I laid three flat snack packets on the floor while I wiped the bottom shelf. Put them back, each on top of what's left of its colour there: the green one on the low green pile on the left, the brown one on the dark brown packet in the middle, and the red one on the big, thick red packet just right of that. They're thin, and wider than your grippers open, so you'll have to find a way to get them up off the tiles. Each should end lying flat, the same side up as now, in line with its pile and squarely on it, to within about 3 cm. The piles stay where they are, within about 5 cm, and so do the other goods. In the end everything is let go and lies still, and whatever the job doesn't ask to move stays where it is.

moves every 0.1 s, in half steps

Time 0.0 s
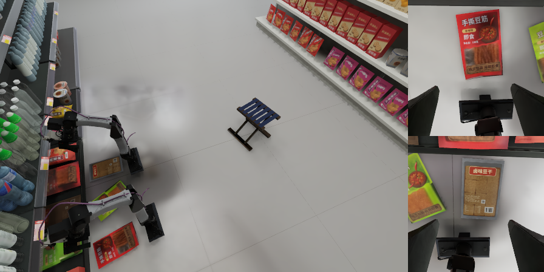C553 R289771429458588479457501590087 L357769296460589479455501589087

R501514507501500498492 L492514523508502501500
R502528514500500496492 L484526545514504502500
R503538519499500497488 L477534566518504504495
R505532522497500501492 L472528577517502510495
R508528521497500503495 L474524583517500512500
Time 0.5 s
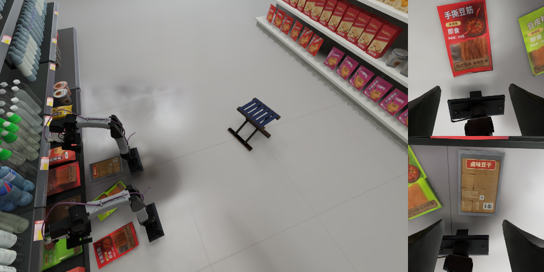C553 R290780432463591481458501591072 L353778306463592488458495591083

R509526519496498505491 L476522583518500513500
R506530520495498502492 L476524583519498511500
R507530518 L475526581519498511500
R505532518495498502492 L474528583519498511495
R505530518495498502492 L477528582520498509495
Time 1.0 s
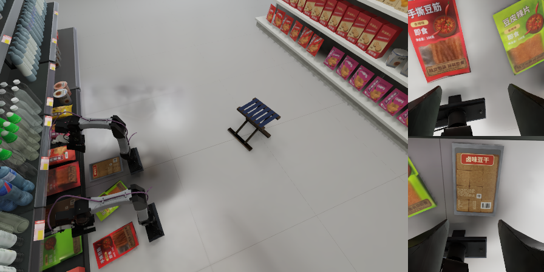C553 R291789437466592481459503591059 L348787321461592498461485591080

R505530518495498502495 L477526582520498509500
R505530518497498503491 L477526582520498509500
R505532518497498503492 L476526583520498509500
R505530518496498505500 L478526582521498507500
R503530519494498504492 L478526582521498507495
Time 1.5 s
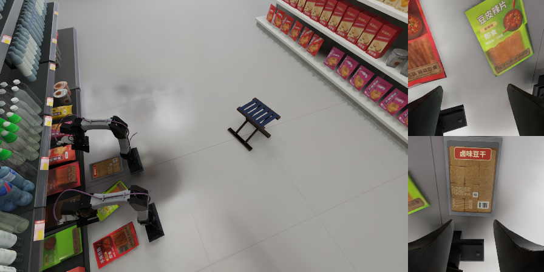C553 R292799442468593481459504591048 L343796336459591508463475589077

R503532519495498502492 L478526582523498508495
R503532517495498502495 L479526581523498508500
R503532517497498503491 L479526581524498506500
R502532516497498503492 L480526583523498504500
R501532518496498505495 L478528582523498504500
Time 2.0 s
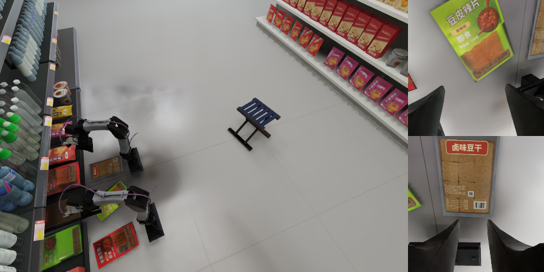C553 R293809447471594481460506592034 L338804352455587519466464587074

R501532518497498503492 L478534582522500501495
R503534519497498503492 L479540581522500499495
R501534518497498503495 L481542581523500497500
R501536518496498500491 L482540580523500497500
R501538518496498500492 L483540582521500496500
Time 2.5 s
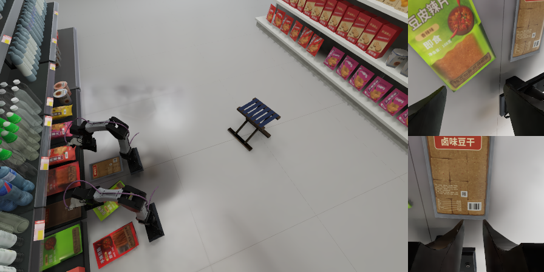C553 R294817452472594482461506592020 L333813367454584530468453582069

R499542517 L482538580521500498500
R501546518495498498492 L484540580521500496500
R501546518495498496492 L484540580521502496500
R499546517495498498495 L484540580521502496500
R501546518496498498500 L484542580521502496494
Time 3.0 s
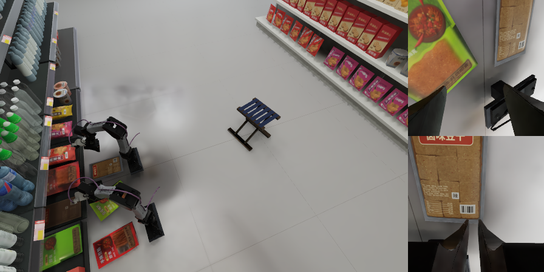C553 R295827457474595481461507592011 L327822382453579540470444577068

R501544518 L486542579521502496494
R501544518496498498500 L486542579520502496500
R501544518495498498500 L486542579520502496500
R501546518495498496500 L486540579520502496500
R501546518 L485540579520504496500
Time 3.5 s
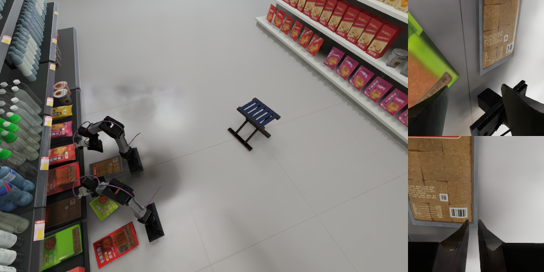C553 R296836461477595481462509592011 L323832397454574549472435571063

R501546518495498498500 L485538579521504496500
R503546519 L478534582521504498500
R501546518495500498500 L476526583522504499500
R502548516 L470522587523504502500
R502548514497500497500 L468522586525504502500
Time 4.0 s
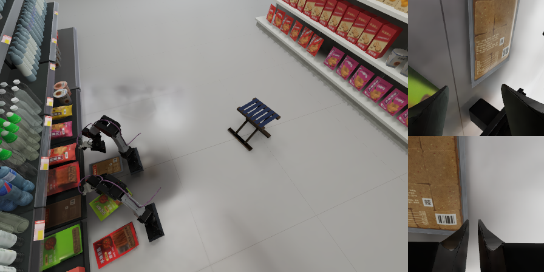C553 R296846466479596481462510592011 L319843411455569557472428564063

R504542511 L472518577523504504500
R505540504 L479524561515504500500
R504536500 L480524550511502500500
R504534495 L480520544509502504500
R502526496 L483518532507502503500
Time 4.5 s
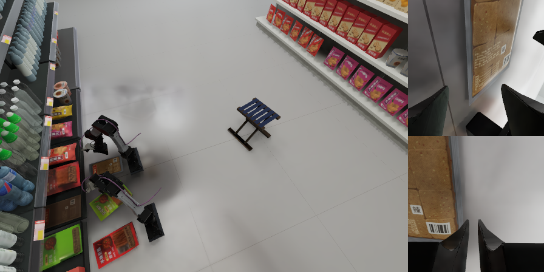C553 R297854467480596481462511592011 L317853419456566562472425560063

R501520498 L487514525505502502500
R499516497 L485508519506500505500
R499514497 L485504519506502507500
R499512497 L487500518505502504500
R498510499 L491506516
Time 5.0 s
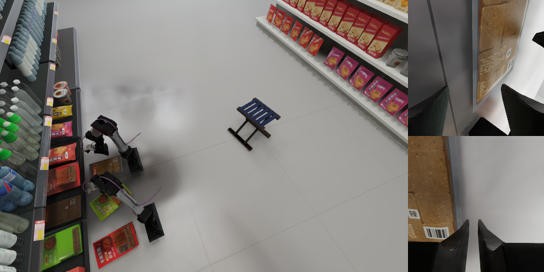C553 R297856467480596481462511592011 L317856420456565562472424559063

R498510499 L492512514
R498510499 L494518513
R499510497 L495520511
R498508499 L499520508
R498504499 L499520506
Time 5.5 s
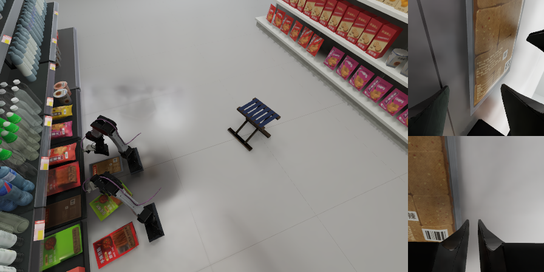C553 R298858467481596481462511592011 L316856421455562564474422557063

R498504499 L500520504
R496504498 L500520504
R496504498 L500520504
L503520503
L504520500
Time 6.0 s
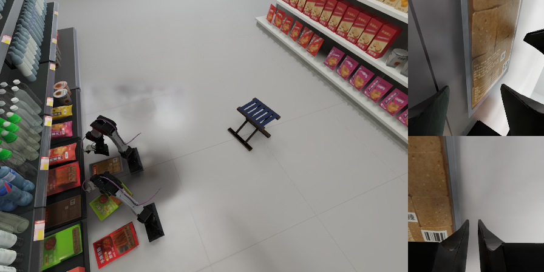C553 R297858467480596481462511592011 L315856422455561565475421556062

L506520496
L507518494
L507520494
L507520494
L507518494
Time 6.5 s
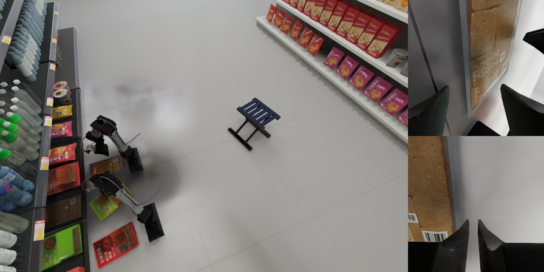C553 R297858466480596480462511592011 L315856423455561565475421556062

L507518494
R502516496 L503510503
R501532492 L497502512
R508532482 L494504517
R513520475 L493506516
R508506477 L491506516
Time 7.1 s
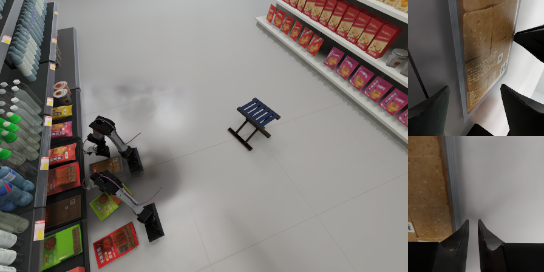C553 R298863465480596480463512592011 L314856426456562565475422557062

R505500480 L492506512
R499496487 L492506512
R498494490 L492506512
R496494494 L492506514
R496494494 L493506516
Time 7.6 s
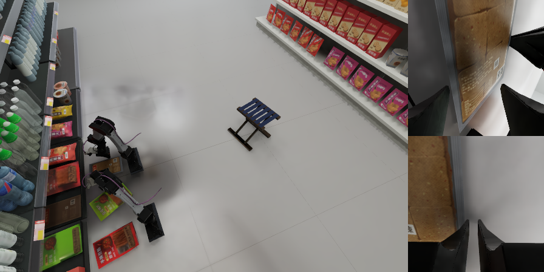C553 R299864464480596480463512592010 L312856429457562565475422558062

R497494492 L493504516
R496494494 L493502516
R497494497 L495488511511496505500
R498494499 L498474505522496510500
R497494501 L501464503529496509500
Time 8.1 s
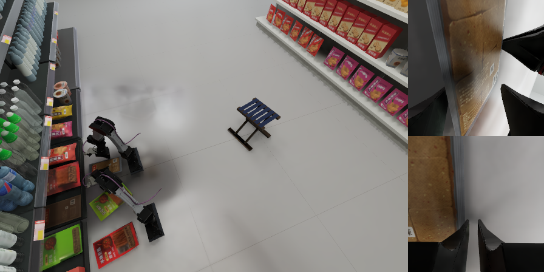C553 R299863463480596480463512592010 L311855432452556568479418553062

R497496501 L502454505532498506500
R499498502 L495452520524496504500
R501498503 L491448535518494504500
R504498502 L488448536511490505489
R505500502 L489446539507488510489
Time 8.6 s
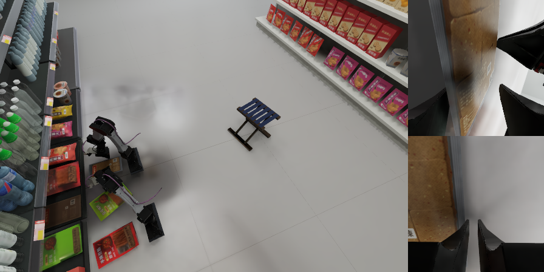C553 R298863463479596480463511592010 L312856434449552569478415548055

R507500503 L484442537506484511477
R509502504 L477440531503482512482
R507502503 L473436527505482513473
R507502503 L469430526504482515482
R506502501 L467428525505486513471
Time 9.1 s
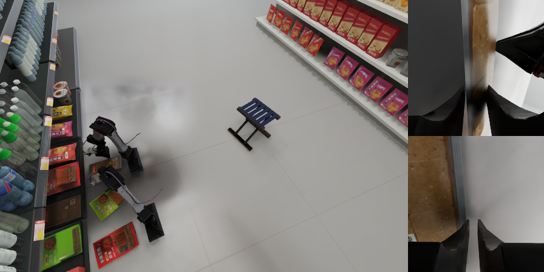C553 R298862464479596482462509592010 L312854439443551564477415547021

R508504497 L475444517500488511476
R504502502495498498500 L484460506497492507485
R501500507495498498500 L495474498496494505489
R491482525 L510456502499500506489
R482462540 L524440506505506509489
